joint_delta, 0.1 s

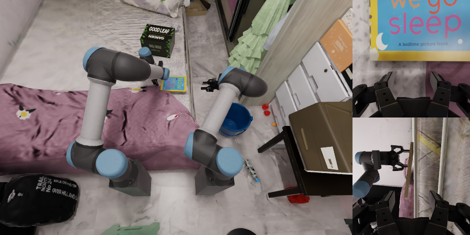R joints -210 -7 49 -41 -32 -90, 673 -244 443, -4 100 0, 0 0 -100, 55. L joints -198 -35 83 -142 -102 75, 712 109 459, -1 -21 -98, -100 6 0, 60. Camera -188 -16 1557, 47 -1 -88, -2 -100 0

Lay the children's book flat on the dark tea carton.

R500500500500500500499 L500506499495500500501
